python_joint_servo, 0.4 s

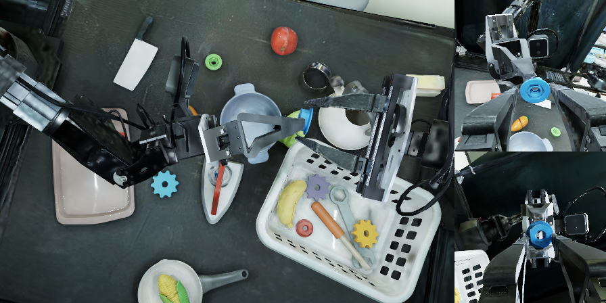R joints -23 13 20 -57 -63 -31, 45 74 294, -45 88 14, 28 -1 96, 25. L joints 13 -31 58 25 -30 -38, 38 91 296, 0 -100 0, -96 0 27, 37. Camera 171 14 753, -16 -3 -99, -23 97 1
right.servo_j([-0.404, 0.222, 0.357, -1.001, -1.102, -0.537])
right.gripper.move(0.025)
left.servo_j([0.221, -0.533, 1.008, 0.439, -0.527, -0.655])
left.gripper.move(0.037)

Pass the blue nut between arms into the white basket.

right.gripper.move(0.020)
left.servo_j([0.219, -0.535, 1.007, 0.439, -0.522, -0.654])
left.gripper.move(0.028)
